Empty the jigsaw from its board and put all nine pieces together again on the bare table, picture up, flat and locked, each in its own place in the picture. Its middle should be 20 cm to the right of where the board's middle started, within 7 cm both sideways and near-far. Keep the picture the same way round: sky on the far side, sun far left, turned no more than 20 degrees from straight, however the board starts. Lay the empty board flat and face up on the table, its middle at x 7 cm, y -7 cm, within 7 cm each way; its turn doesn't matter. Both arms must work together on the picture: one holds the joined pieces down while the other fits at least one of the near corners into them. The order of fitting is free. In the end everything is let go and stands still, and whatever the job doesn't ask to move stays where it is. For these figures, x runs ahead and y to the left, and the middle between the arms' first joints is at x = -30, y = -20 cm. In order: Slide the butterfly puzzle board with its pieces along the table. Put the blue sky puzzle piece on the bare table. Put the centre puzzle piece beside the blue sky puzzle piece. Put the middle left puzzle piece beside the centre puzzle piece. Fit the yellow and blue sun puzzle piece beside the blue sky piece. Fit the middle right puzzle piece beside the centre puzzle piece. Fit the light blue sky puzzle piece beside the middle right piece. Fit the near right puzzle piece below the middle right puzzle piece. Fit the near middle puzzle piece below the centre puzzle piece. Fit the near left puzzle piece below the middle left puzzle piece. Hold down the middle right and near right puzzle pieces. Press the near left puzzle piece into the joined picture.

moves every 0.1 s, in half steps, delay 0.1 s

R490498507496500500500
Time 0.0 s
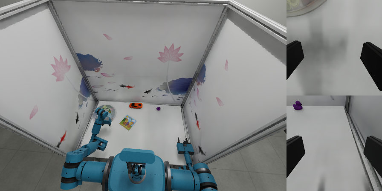C549 R610801363506536593600500494072e603787219 L407801398502600502600498491072e394776344

R481496511494502500500 L502504496
R477494514494502500500 L502504496
R479496514494500502500e540510531
R479494514494500502500e553510534
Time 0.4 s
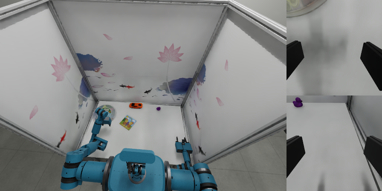C549 R605801366506541591600501492072e604789224 L407801398502600502600498491072e394776344

R479494514494500498500
R477494516494500500500
R487496509e518508527
R485496507496502500500e520506527
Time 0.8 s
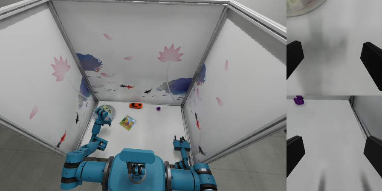C549 R601800369507545589600501492072e608792232 L407801398502600502600498491072e394776344

R479498510494502500500
R475494512494500502500
R475498512492500501500
R475496514494500500500
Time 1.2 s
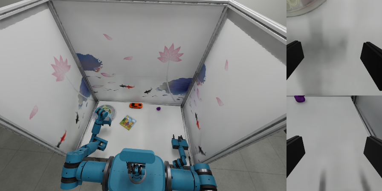C549 R597800371508550586600499491072e608794240 L407801398502600502600498491072e394776344

R475494512494500502500e499510542
R477498510494502502500e503508542
R477498510494500500500 L510498505502502500500
R477498510494498500500 L521498508504502500500
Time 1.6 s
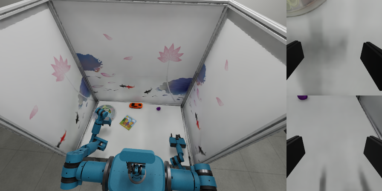C549 R592799373508554584600500490072e606796249 L408801398502600502600498490072e395776344

R475498512496500502500 L527498510506502500500
R473500510494500502500 L527498510506502500500
R473500508494498500500e493504539 L525498508504502498500e502500502
R475498510494498500500e497504538 L527498508504504498500e504500502
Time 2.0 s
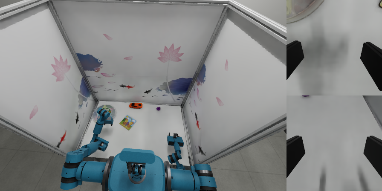C549 R586799375507558581600500491072e602797256 L414800400503600506599497489072e397776344

R477500510494500500500 L525498508506504500500
R475498510496498502500 L523498508
R473500508496496502500 L523498510504502500500
R474500506496496500500e504500528 L525496510506502500500
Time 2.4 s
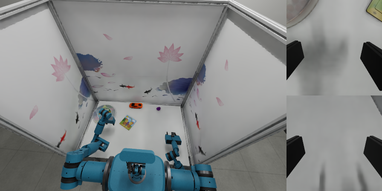C549 R580799377506562579600500493072e600798264 L419800403504599510599498486072e399776344

R474500506496494500500e508500529 L525496508506502500500
R475500508496494500500 L525498508506502500500
R475502508496496502500 L525498510504502500500
R475500508496496502500 L525498510504504498500
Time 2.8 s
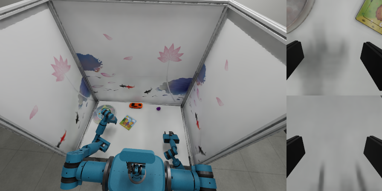C549 R575799379503564577600500497072e599798269 L424799405504599514599498485072e402776344

R474500506496494500500 L525498508506504498500
R472500506496494500500e506498530 L523498508506502500500
R472502504496496500500e506496532 L525498508506502500500
R474500506496496500500 L525498508
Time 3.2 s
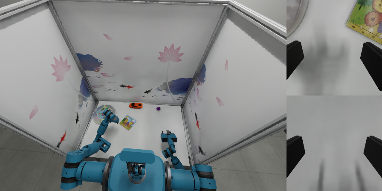C549 R569799380500566575600500501072e597797275 L429799407506598518598498483072e404776344

R474502506496496500500 L525498510504502500500
R472502506496494500500 L525498510506504500500
R474502504496494500500e502496528 L523498508506504500500
R474500504496496500500e506496528 L523498508
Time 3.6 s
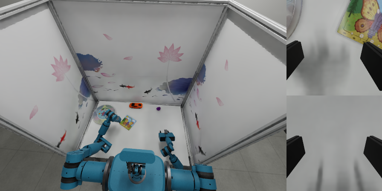C549 R563799381497569573600500505072e596797280 L434798409506597522598498480072e406776344

R474502504496494500500 L525498508504502498500
R474502504498492502500 L525498510506502498500
R474502502498494500500 L525498510506502500500
R474504502496494500500 L525498508506504500500
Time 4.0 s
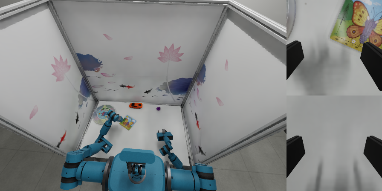C549 R557799382493571570599500510072e596796285 L440798411508596526598498478072e409776344

R472502504496492500500e504494526 L525496508
R474502504496494500500e508494525 L523498508504502500500
R476502502498494500500 L523498508506502500500e494498504
R474504500498492500500 L525498508506502500500e492496507
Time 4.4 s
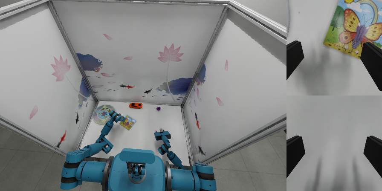C549 R552800382490572569599499515072e595795289 L445797413509595529597498477072e410776344

R472506500498492500500 L523498510506502500500
R472504500498492500500 L525496510504504500500
R474504500496492500500e508494521 L523498508504504500500
R476504500496494502500e512494523 L523498508506502498500
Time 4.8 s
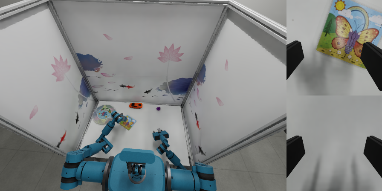C549 R545800382486574566598500521072e594794291 L450797415510594533597499474072e410775345

R478502502498494500500 L521498508
R486502501 L512498505502502500500e489494509
R486502499500496500500 L512498505e485494509
R484504497498494500500 L513498507504502502500
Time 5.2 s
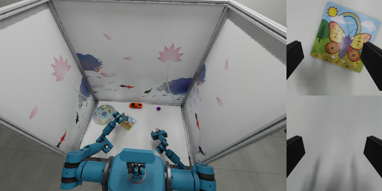C549 R542801383484574565597499525072e595793295 L454796416511593535596499473072e410775346

R484506497 L515498507
R486504499498496502500e509496513 L512498505502500500500
R486504497e513496515 L512498503504500498500
R490502499500498500500 L512498505e488496507
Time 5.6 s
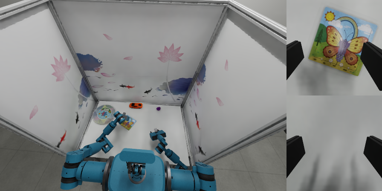C549 R538801382482575563596500528072e595792296 L457796418511592537596499473072e410774347

R490502499498496500500 L508498503e487492511
R490504499 L506496504502502502500
R492502499 L508498503
R492502499500498500500 L506500504
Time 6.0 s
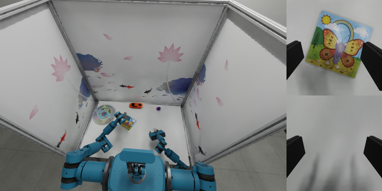C549 R536802382481576563595500530072e595792298 L459796418512592538596500472072e410773348

R492504499 L506498504502502498500
R494504498498498500500 L506498504
R494502498e509496509 L504500504
R494502500e511496509 L504500502e488494507
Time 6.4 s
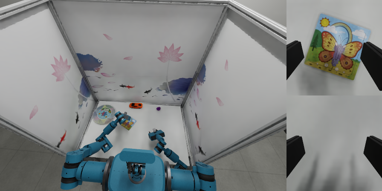C549 R534802382480576562595500531072e595792299 L460795419513591539596499471072e409773348

R496502500500498500500 L504498502e487494509
R496502498 L502498502502500502500
R496502498 L504500502
R496502498498498502500 L504500502
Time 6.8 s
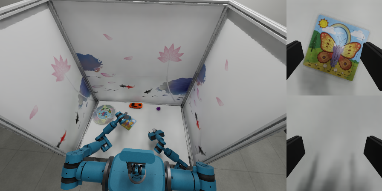C549 R534802382480576562595499532072e595791300 L461795419512591539596500471072e409772349

R496502498 L504498502502500500500
R496502498 L504498502
R494502498 L504498502
R494502498500498500500 L504500502e490494507
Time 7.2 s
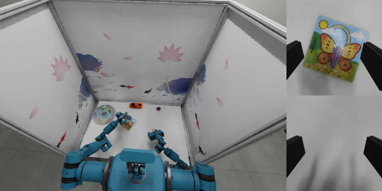C549 R533802382479576561594500533072e595791300 L462795420512591540596500471072e408772349

R496504498 L506500502502502500500e488494507
R498504500
hold
hold
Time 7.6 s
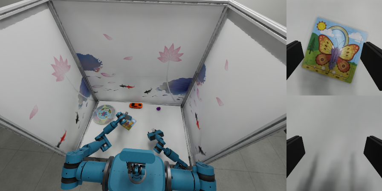C549 R532802382479576561594499534072e595791300 L463795420513591541596500470072e408771350

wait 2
L499504512500494498500
L496510522500490500500
L494512523500490500500
L496512522500488500500
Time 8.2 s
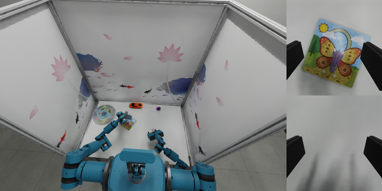C549 R532802382478576561594499534072e595791300 L462797423511590541597500475072e408771350

L496512524500488500500
L497508516500494500500
L497508516500492500500
L498512520500488500500e497488510
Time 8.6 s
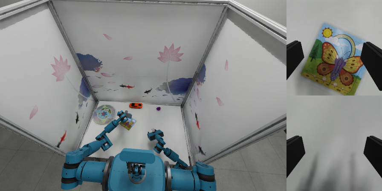C549 R532802382478576561594499534072e595791300 L461799428507590542599500483072e409770351

L496514522500488500500e497488512
L494514523500490500500
L496514522500490500500
L497508514500494500500
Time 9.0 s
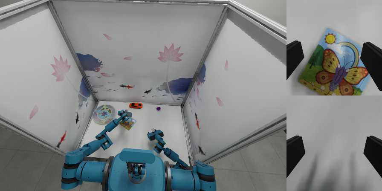C549 R532802382478576561594500534072e595791300 L460802433504590542600500491072e410768353

L499510514500492500500
L497516518500488500500
L497518518500488500500e501488512
L497518518498490500500e497486512
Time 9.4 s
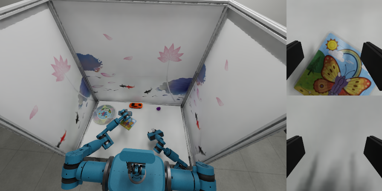C549 R532802382478576561594500534072e595791300 L460805436501590543600499499072e412767354

L497516518500492500500
L499512512500492500500
L498512506500494500500
L498514504500494500500
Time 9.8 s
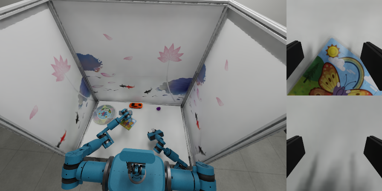C549 R532802382478576561594500534072e595791300 L459808439499590543600499505072e412765355

L498516504500492500500
L500514504500494500500e494494506
L500514502500496500500e491492509
L498512504500496500500
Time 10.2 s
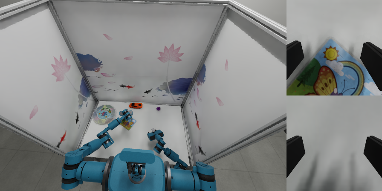C549 R532802382478576561594500534072e595791300 L459812440497590542600499510072e413765355

L500510502500496500500
L500508502500496500500
L500508502
L500508502500496500500
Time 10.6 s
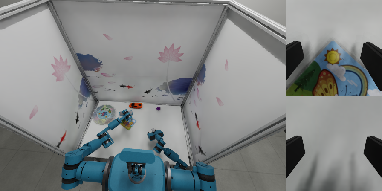C549 R532802382478576561594500534072e595791300 L459814441495591542599499513072e412764356

L500508502e495492508
L500506500e491490509
L496504502500498502500
L500504502
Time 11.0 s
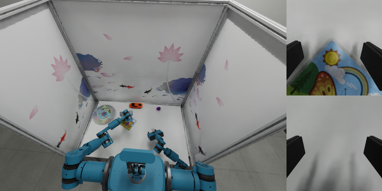C549 R532802382478576561594500534072e595791300 L458815441494591542599500515072e412764356

hold
L500502500
L498504500
L498506500
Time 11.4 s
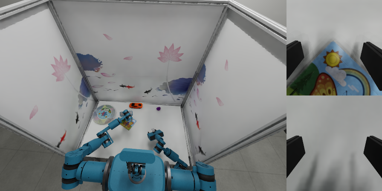C549 R532802382478576561594500534072e595791300 L459816441494591542599499515072e412763356

L498504500e488494507
L498504500e489492509
L496504502
L498504500
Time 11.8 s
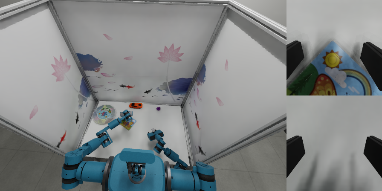C549 R532802382478576561594500534072e595791300 L458817441494591542599499514072e411763357

L500504500
L500506500
hold
hold
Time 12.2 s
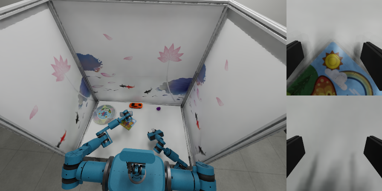C549 R532802382478576561594500534072e595791300 L458817441494591542599499514072e411763357

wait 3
L504506496500498500500
L508512493
L508512493
L506508494
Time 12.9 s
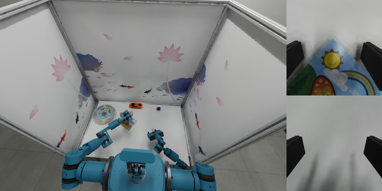C549 R532802382478576561594500534072e595791300 L459820440494591542599500516072e411764356

L499506492
L495502488
L497500488
L499500490
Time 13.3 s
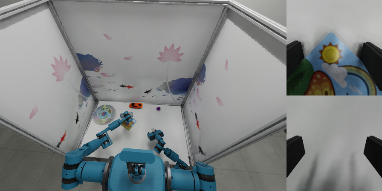C549 R532802382478576561594500534072e595791300 L459820438494591542599499515072e411766355

L501500486
L503502484
L502502478
L504500474
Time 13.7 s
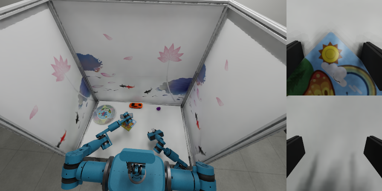C549 R532802382478576561594500534072e595791300 L460820434494591542599499515072e410768353

L503500482
L502502480
L504502474
L503502482
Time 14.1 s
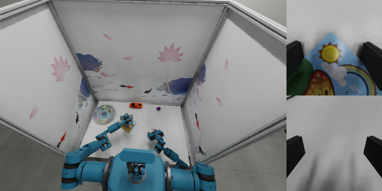C549 R532802382478576561594500534072e595791300 L460820429494591542599499515072e409770351

L503500482
L502500476
L503502482e507518481
L502500480e508518479
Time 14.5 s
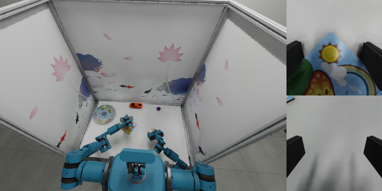C549 R532802382478576561594500534072e595791300 L460820426493590542599500515072e409773349

L504502474
L505502482
L504500480
L504500474
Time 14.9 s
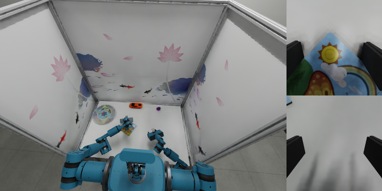C549 R532802382478576561594500534072e595791300 L461820421494591542599500516072e409776346

L503502482
L503500482
L502500476e508518477
L502502480e510516479
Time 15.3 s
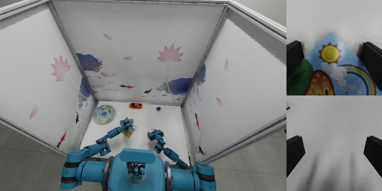C549 R532802382478576561594500534072e595791300 L461820416493590542599500515072e410778343

L504500480
L504500478
L505500482
L503500482
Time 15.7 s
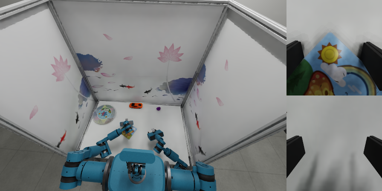C549 R532802382478576561594500534072e595791300 L462820412494591542599500516072e411780339

L503502482
L503502484e511512481
L501500486e513512481
L503500486
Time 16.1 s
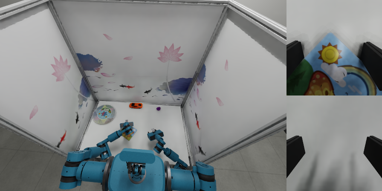C549 R532802382478576561594500534072e595791300 L462820408494590542599500516072e412782337

L505500488
L505500490
L503500490
L503500490
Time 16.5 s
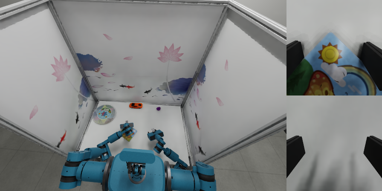C549 R532802382478576561594500534072e595791300 L463820406494591542599500515072e412783335

L503500492
L502500494
L502500494
L502500494e509506487
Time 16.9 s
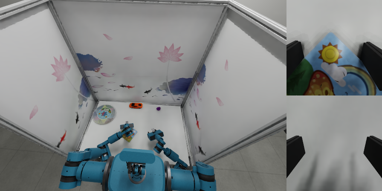C549 R532802382478576561594500534072e595791300 L463820405494591542599500515072e413784334

L502500494e511508487
L502500494
L502500494
L502500496
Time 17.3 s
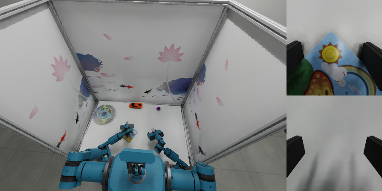C549 R532802382478576561594500534072e595791300 L463820403494591542599500516072e414785332

L500500496
L500500496
L502500496
L502500494
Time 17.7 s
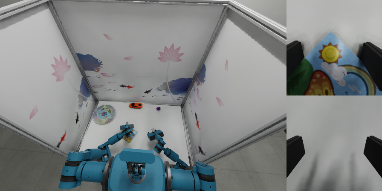C549 R532802382478576561594500534072e595791300 L464820402494591542599500515072e414785332

L502500494
L502500496
L500500496
hold
